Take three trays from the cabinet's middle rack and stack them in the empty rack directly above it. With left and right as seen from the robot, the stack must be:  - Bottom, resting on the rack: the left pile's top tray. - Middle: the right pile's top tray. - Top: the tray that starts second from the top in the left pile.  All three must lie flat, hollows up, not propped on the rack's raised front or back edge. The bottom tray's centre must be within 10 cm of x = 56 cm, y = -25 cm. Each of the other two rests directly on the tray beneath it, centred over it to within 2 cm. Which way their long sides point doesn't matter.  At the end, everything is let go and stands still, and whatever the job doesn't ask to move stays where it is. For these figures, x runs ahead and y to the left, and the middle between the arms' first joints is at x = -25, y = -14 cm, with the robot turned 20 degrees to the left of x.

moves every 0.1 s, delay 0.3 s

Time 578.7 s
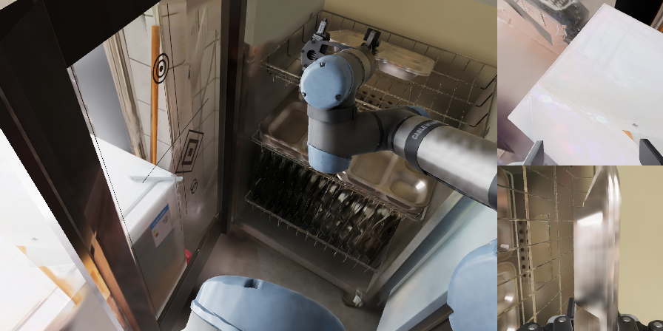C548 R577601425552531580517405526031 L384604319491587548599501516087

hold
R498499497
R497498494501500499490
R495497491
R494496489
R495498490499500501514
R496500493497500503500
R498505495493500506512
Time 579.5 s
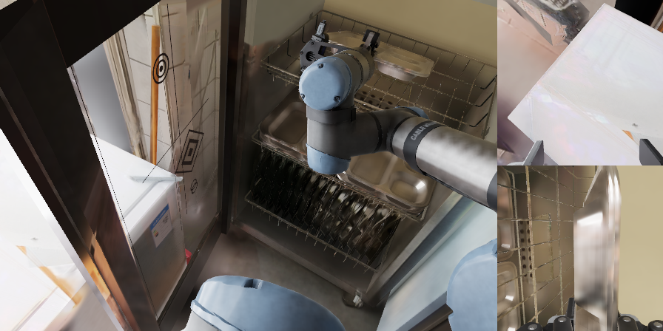C548 R576602424552531580516405526031 L384604319491587548599501516087

R499510497489500508512
R499513499486500510517
R500514499484500511505
R499514498484500511508
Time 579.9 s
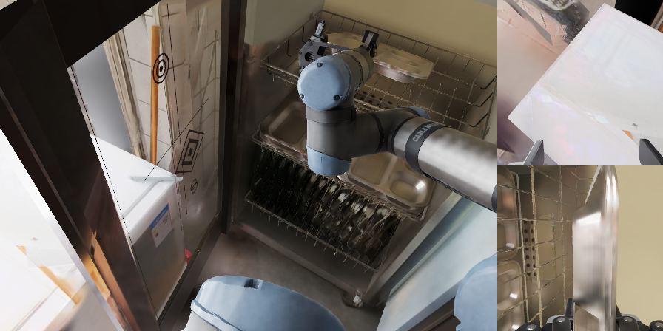C548 R575602422551533579518406528039 L384604319491587548599501516087

R499513496484500511508
R497512494485500510500
R496510491486500509500
R493508487490500507500
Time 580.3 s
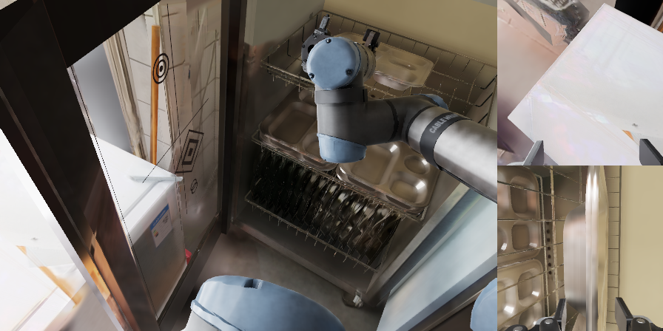C548 R575605423548547574525412540050 L384604319491587548599501516087

R490505483493500505500
R487500478496500503500
R484496475
R481491468
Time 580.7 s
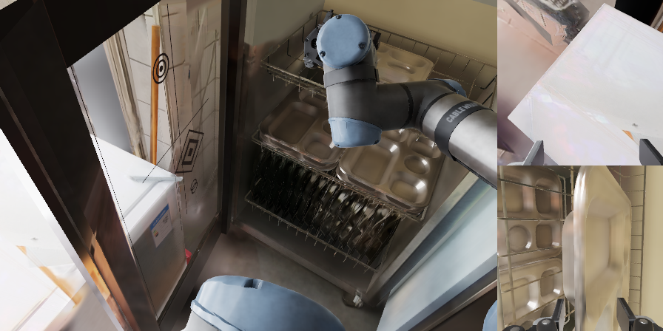C548 R574608421544559568532419550052 L384604319491587548599501516087

R480487463
R481489455500502498500
R482493449500503496500
R489509447499505495492
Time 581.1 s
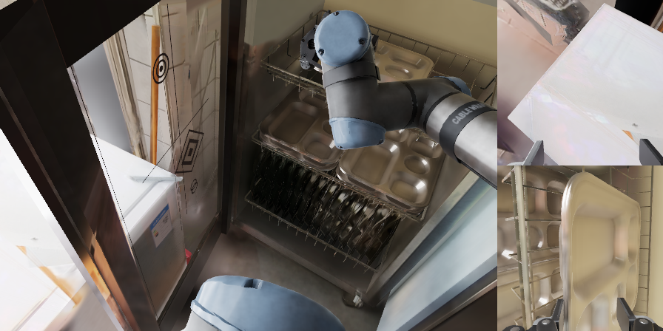C548 R571608415543561566533421552052 L384604319491587548599501516087

R495523448498506494492
R506545454497507494489
R514563459495508494490
R522578465494509495492
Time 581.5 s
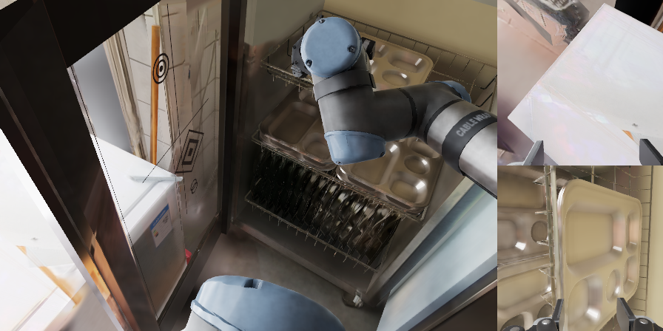C548 R567606404546560565533420551052 L384604319491587548599501516087

R526587468493510495494
R529592472493510495493
R532595475492510495494
R534593481492510496494
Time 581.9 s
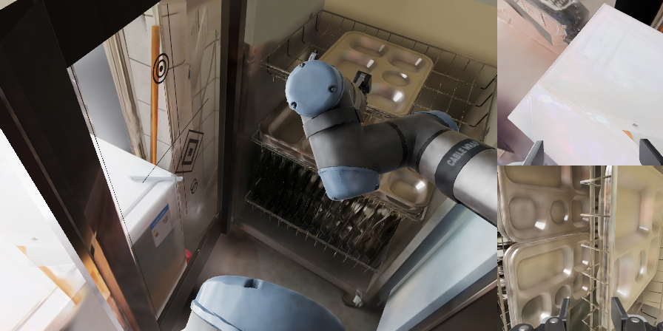C548 R569619394552560560532420551042 L384604319491587548599501516087

R536590487492509496495
R538586496493508497500
R540581503493507497500
R540573510493506498500
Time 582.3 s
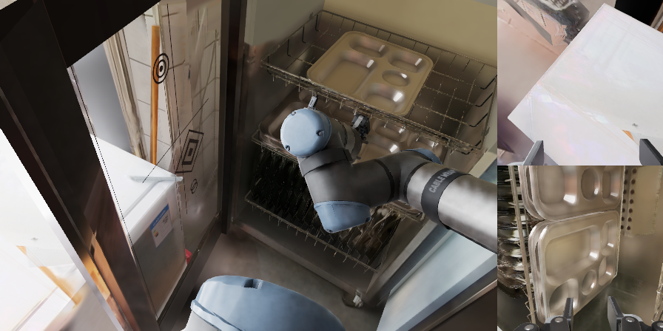C548 R577641389559561552533422554035 L384604319491587548599501516087

R539565515494505499500
R532551514495504499500
R525539512496503500500
R516526508497501500500
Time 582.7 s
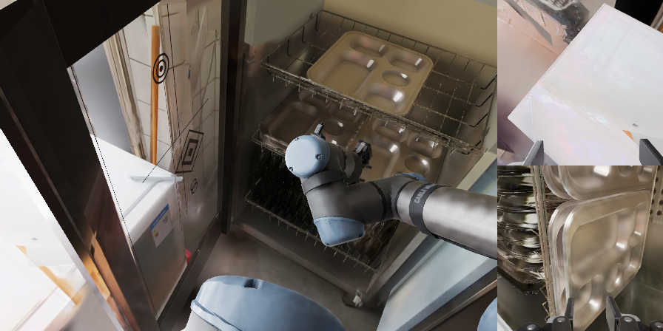C548 R586660389564563545535425556033 L384604319491587548599501516087

R509516504
R505509502
R502505500
R501503499
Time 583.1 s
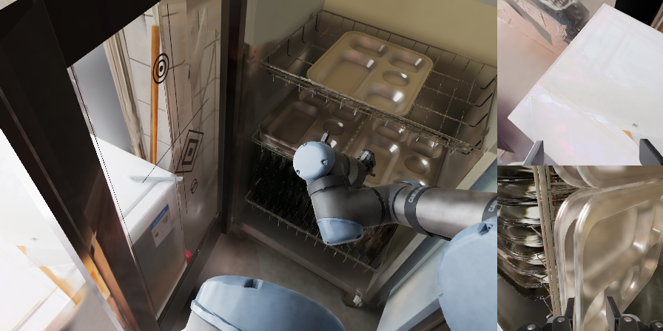C548 R592670393565564541536426557033 L384604319491587548599501516087

R500503499
R500502499
hold
hold
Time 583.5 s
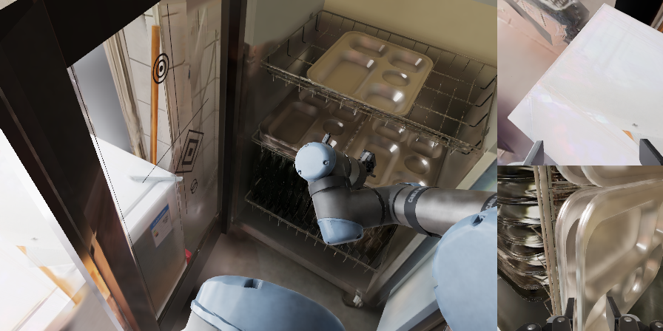C548 R593672393565564541536427558033 L384604319491587548599501516087

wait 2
R502504504
R505507507
R508512513
R510515517
R510514517
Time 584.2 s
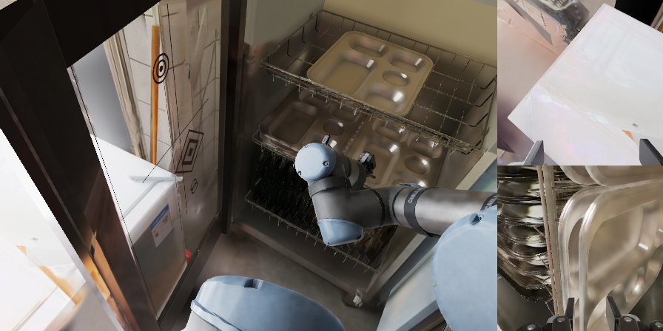C548 R593673393565564540536427558033 L384604319491587548599501516087

R509513516
R507509513
R505507510
R502504506501500500467
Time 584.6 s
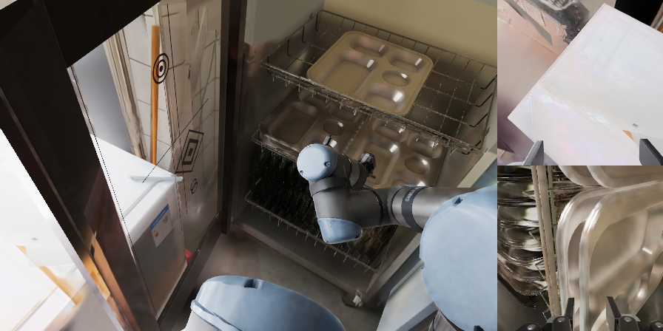C548 R595676396565564540536427558033 L384604319491587548599501516087

R500503503501500500467
R500501501501500500467
hold
R498496498503500498476
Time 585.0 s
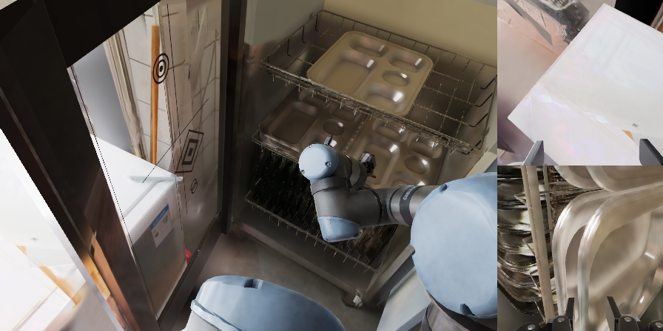C548 R597678398565564540536427558033 L384604319491587548599501516087

R497493496505501496476
R494488493509501494476
R492483490513501492490
R490482486516500490490
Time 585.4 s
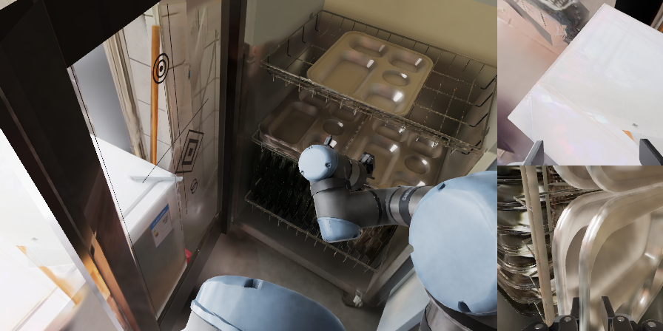C548 R597678398565564541536426557023 L384604319491587548599501516087

R488481483519500488480
R484483479521500487481
R482485475522501486483
R478489470522501486485
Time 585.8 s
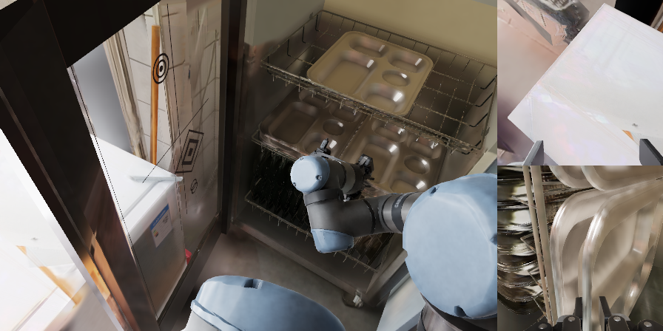C548 R595675396569556546531419550018 L384604319491587548599501516087

R476493466522501486486
R475497465519501488488
R476500466517501490489
R480501471512501493490
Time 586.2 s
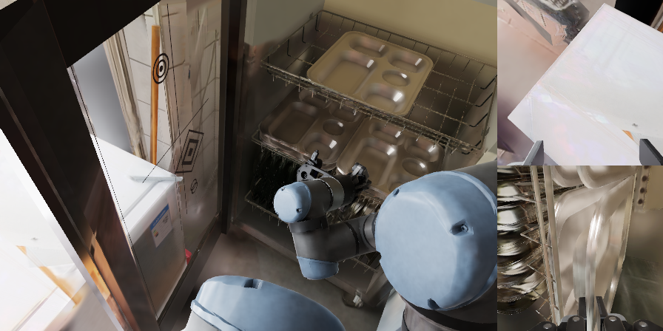C548 R591672391575539554522409535012 L384604319491587548599501516087

R485502477509501495490
R490502485506501497490
R494501491504501498491
R499502494503498499514
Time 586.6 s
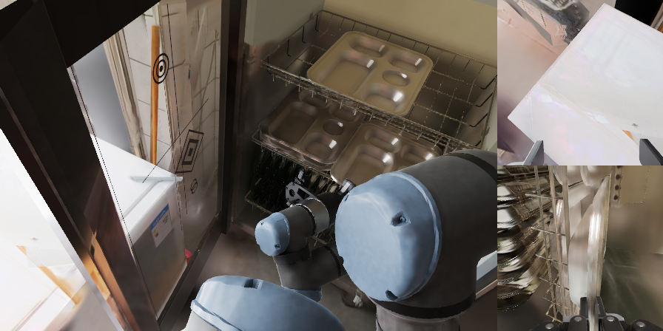C548 R585672383578524558514403522010 L384604319491587548599501516087

R502504495502494500512
R505506494501490501521
R507508493501487502521
R511508495502485502526
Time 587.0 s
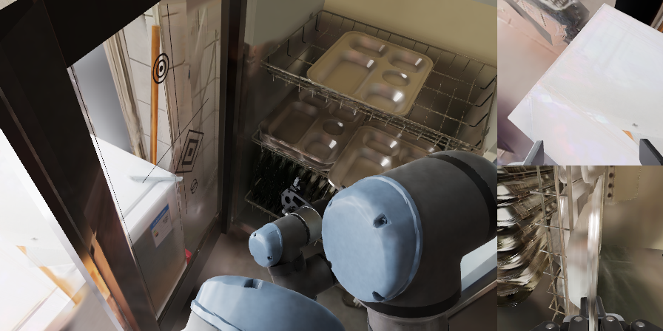C548 R584672380578520559512402518009 L384604319491587548599501516087

R513507498502484502521
R518505504502483502521
R521503510502482503519
R523502514502482503510
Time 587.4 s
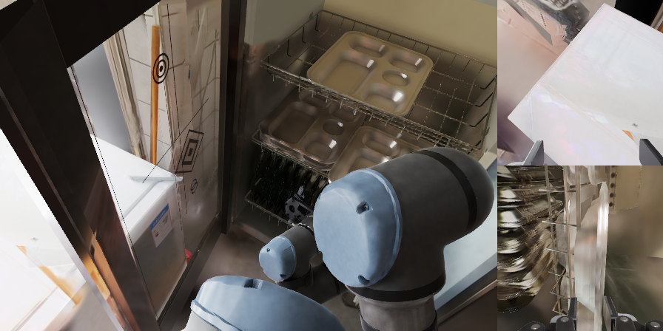C548 R585674379572521566512402518029 L384604319491587548599501516087

R524501517503482503507
R520500515503485502500
R517500512502488501500
R511499508502492501500
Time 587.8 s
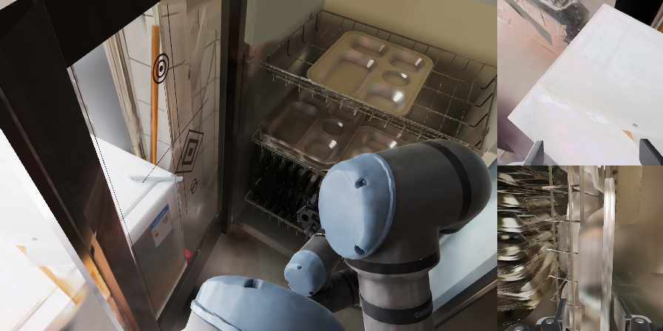C548 R590676381561522576511402519048 L384604319491587548599501516087

R507499505501495500500
R504499503501498500460
R502500502500499500460
R501491501500500500460
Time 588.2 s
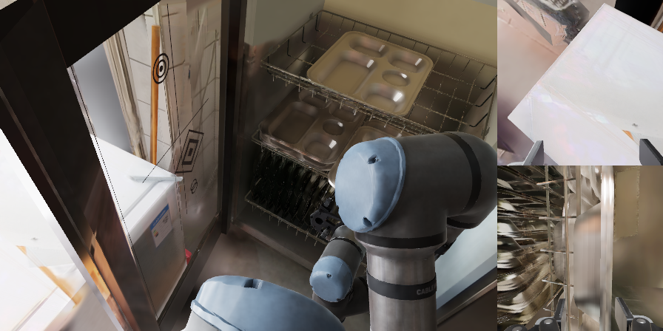C548 R594676384552521583511402518049 L384604319491587548599501516087

R501482501
R500466500499500501464
R500452500499500501467
R500453500499500501468
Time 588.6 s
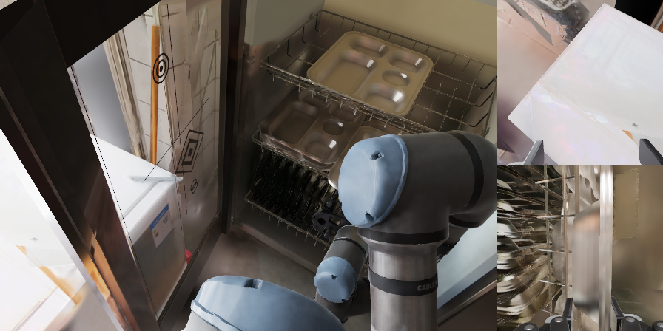C548 R595675384551521583511402518035 L384604319491587548599501516087

R500457500499500501469
R500469500500500501469
R500480500500500501469
R500487500
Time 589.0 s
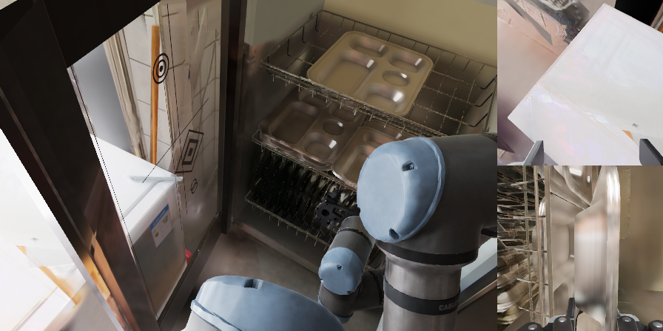C548 R595665385551523583511403520031 L384604319491587548599501516087

R500492500
R500495500
R500496500
R500497500
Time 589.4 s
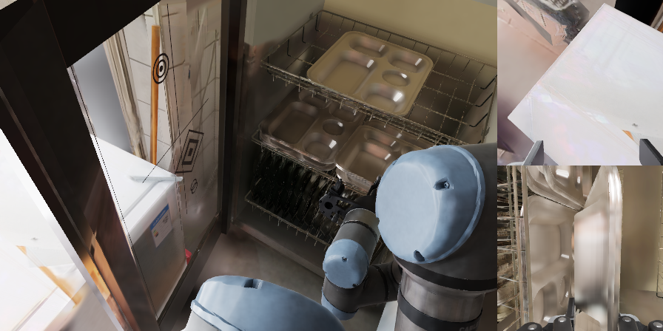C548 R595661385551523583512403520031 L384604319491587548599501516087

R500498500
hold
hold
hold
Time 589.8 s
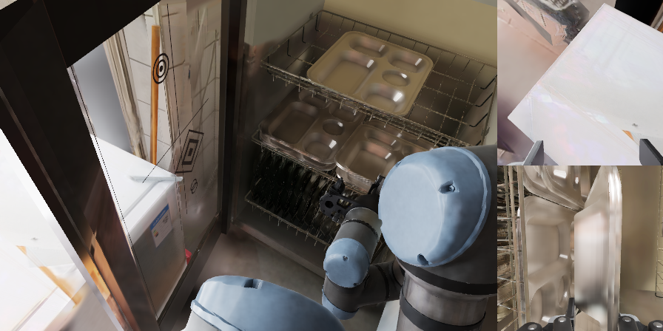C548 R595660385551523583512403520031 L384604319491587548599501516087

hold
R495494496
R490487493499500500490
R477470483497500502490
R465455474495500503490
R454441466494500504490
R446431460493501504490
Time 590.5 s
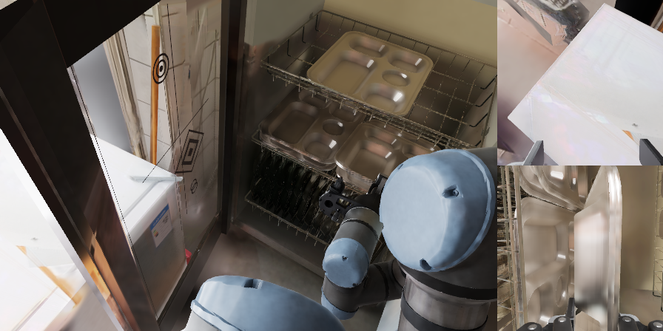C548 R594659384551523583512403520031 L384604319491587548599501516087

R442428458492501505490
R440426458491501505490
R439429460490501506490
R439432462489501506490
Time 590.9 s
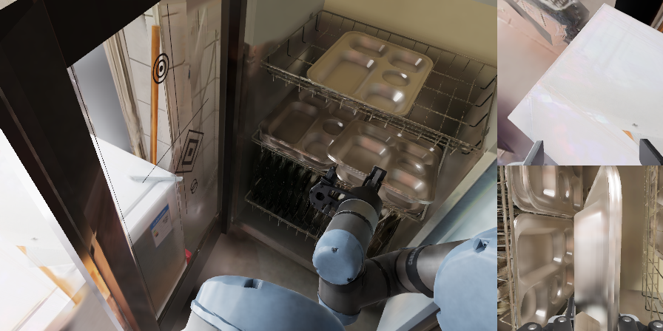C548 R584646377550529582515404524031 L384604319491587548599501516087

R439436464487501507490
R438438466486501507490
R437440467486501508490
R436441468485501509490
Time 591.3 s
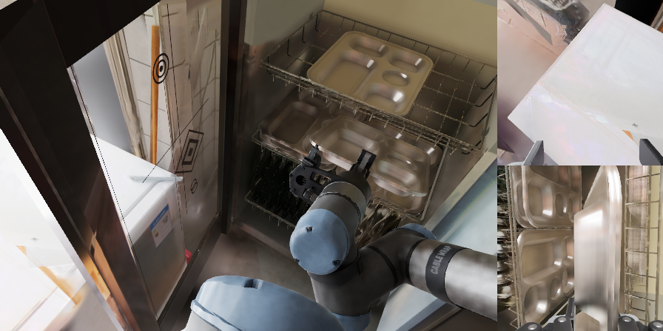C548 R569630369549537579520407531031 L384604319491587548599501516087

R439440470486501508490
R442439472487501508490
R450434477489501506490
R456429481492501504490
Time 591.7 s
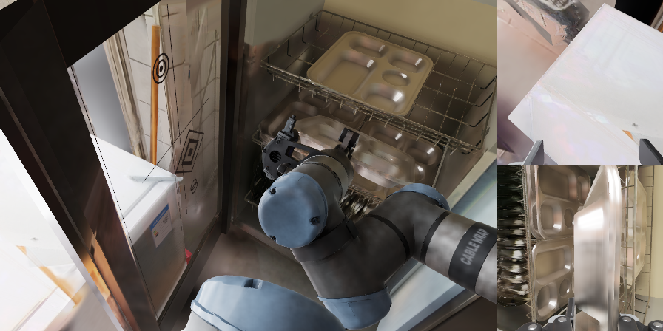C548 R554616362546549574527413541031 L384604319491587548599501516087

R464423487495501502490
R471417491
R480419499500500499490
R487423506503500497490
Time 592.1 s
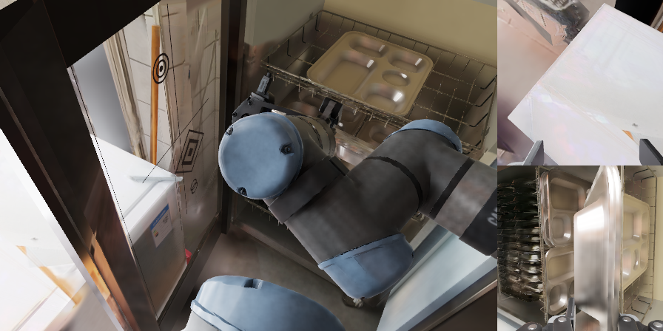C548 R541600356543558569532419549031 L384604319491587548599501516087

R497438516505500496490
R505451524507500495490
R515472535508500494490
R523489544509500493490
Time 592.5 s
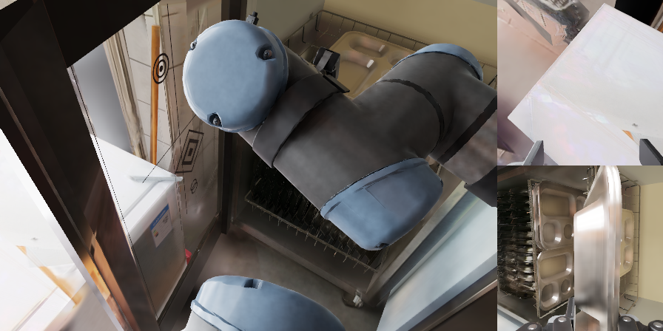C548 R535581356544559568532419549031 L384604319491587548599501516087

R530505552510500492490
R535518556511500491490
R538524559511501491490
R541527561511501491490
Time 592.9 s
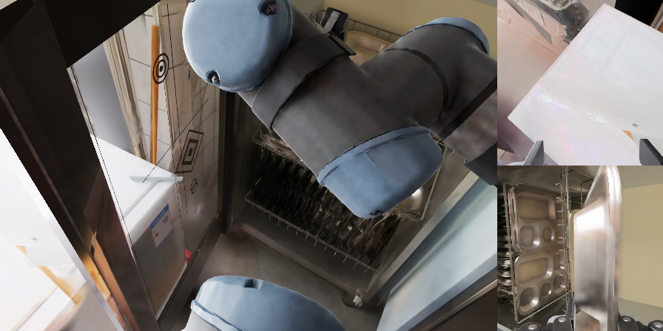C548 R537572363545552572529415543031 L384604319491587548599501516087

R543529562511501492490
R544530563510501492490
R545530564509500493490
R546530566508500493490
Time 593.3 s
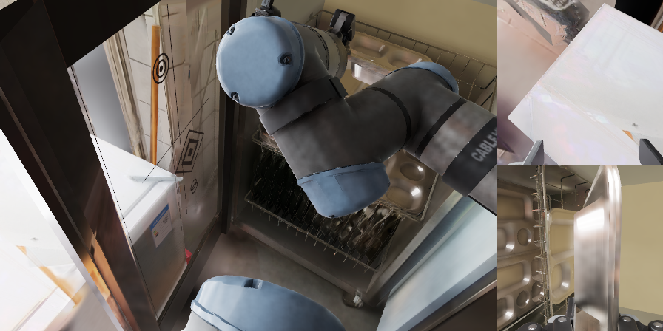C548 R545576377549542577523409535031 L384604319491587548599501516087

R546530567507500494490
R547529568507500495490
R547529569506500495490
R546529569506500496490
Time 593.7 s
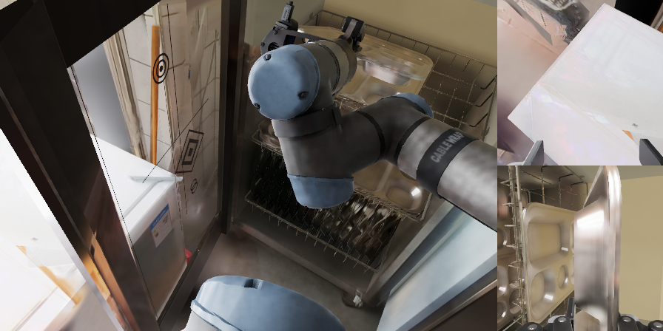C548 R555583393551533580518405527031 L384604319491587548599501516087

R542529563505500496490
R538529556504500496490
R529527543503500497490
R522527532502500498490
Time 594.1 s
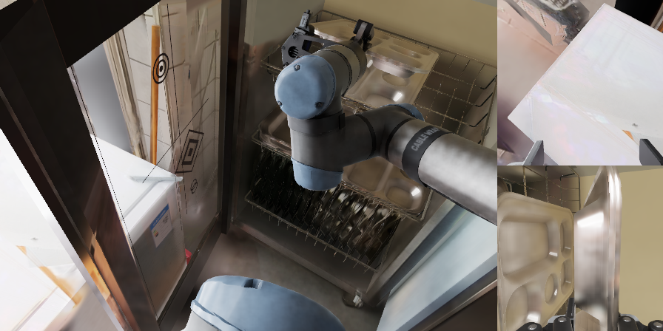C548 R566589409552526581514403522031 L384604319491587548599501516087

R514522521
R508518512
R504513507
R502510503
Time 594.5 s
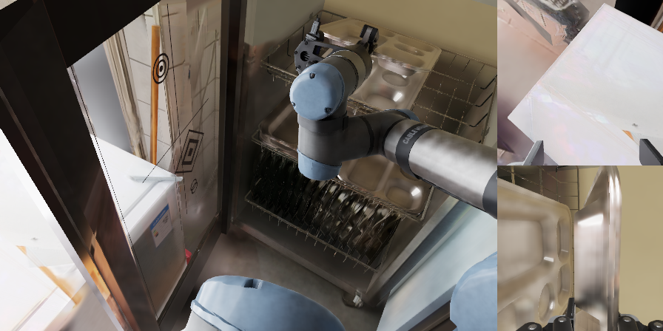C548 R573596421553522582512403519031 L384604319491587548599501516087

R501507502
R501505501
R501504501
R501503501
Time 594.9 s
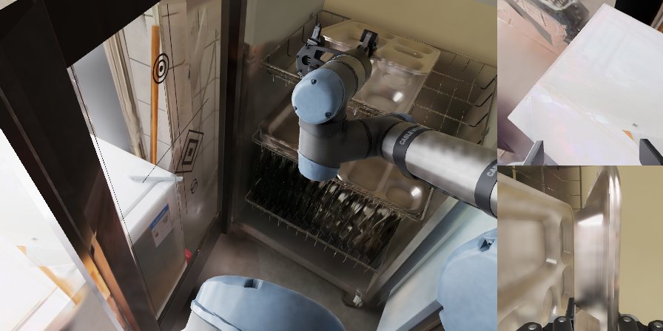C548 R575598423553522582512402518031 L384604319491587548599501516087

R500503501
hold
hold
hold
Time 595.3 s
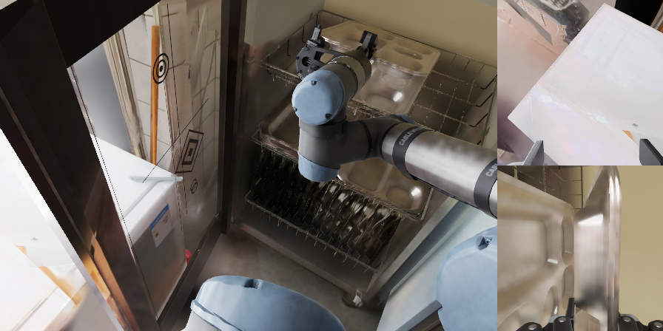C548 R575599423553522582512402518031 L384604319491587548599501516087

hold
R500501500498500501514
R500502500496500502500
R501505501493500505512
R501506501490500507512
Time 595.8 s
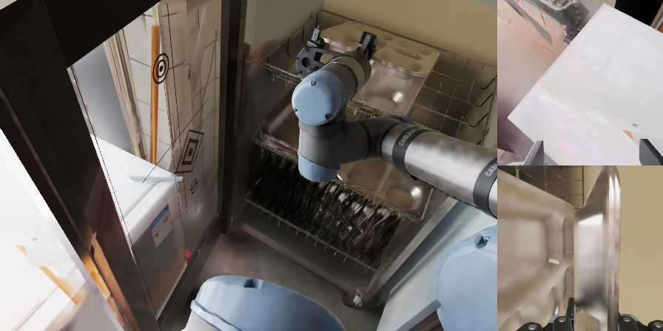C548 R575600423553522582512402518031 L384604319491587548599501516087

R501508501488500509517
R501508500486500510505
R499510496485500510508
R497511493485500510509
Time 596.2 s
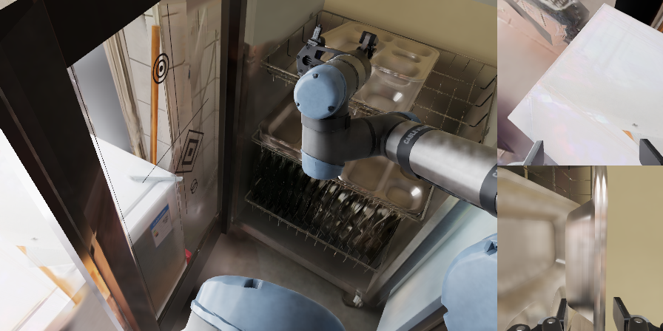C548 R575601424552528581515404524045 L384604319491587548599501516087

R493512488486500510500
R491512485487500509500
R489510482490501507500
R488508481492501505500
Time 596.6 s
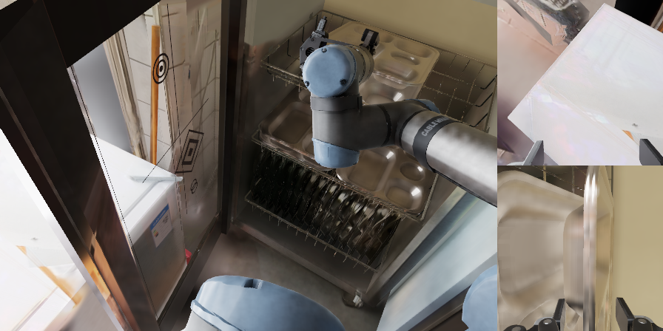C548 R575604423549542576522409536051 L384604319491587548599501516087

R486503478495500504500
R484498476497500503500
R481492472
R477489468498500501500
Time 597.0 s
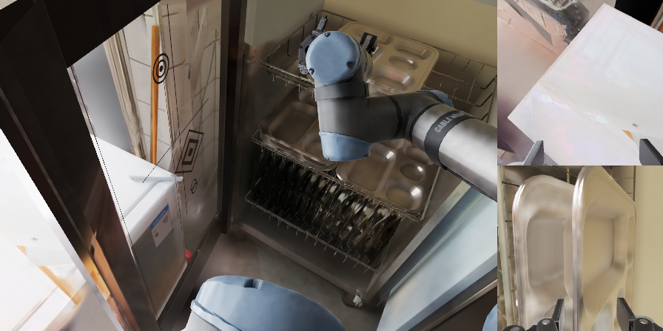C548 R572608419546552571528415544052 L384604319491587548599501516087

R472490465497499502495
R467495463496499502495
R465510467496499503491
R464523472496499503491
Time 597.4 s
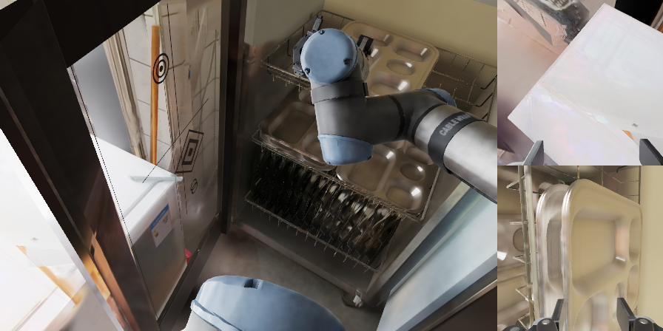C548 R568606413545555570530416546052 L384604319491587548599501516087

R466545482496499502491
R468563491496499502492
R470579499496500502491
R471588505497500502492
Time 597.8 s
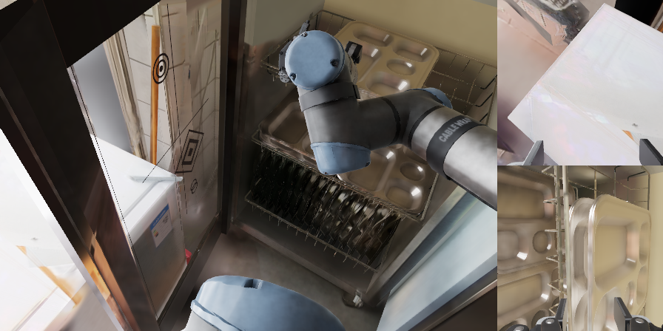C548 R560608405543558569531419549046 L384604319491587548599501516087

R473593509497500502492
R475595511497500502493
R480593516497500502494
R484591520496500502495
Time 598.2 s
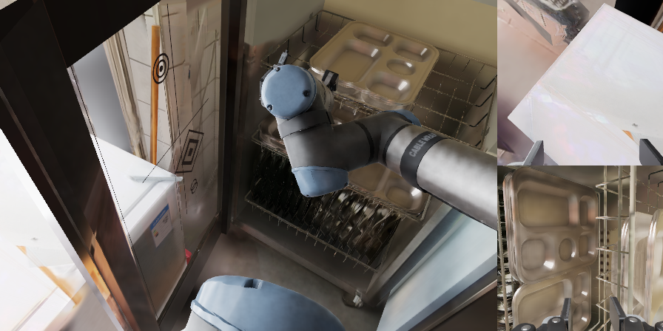C548 R552628404542561567533421552036 L384604319491587548599501516087

R490586527496500502500
R496582532496500502500
R502573536496500502500
R505564538496500502500
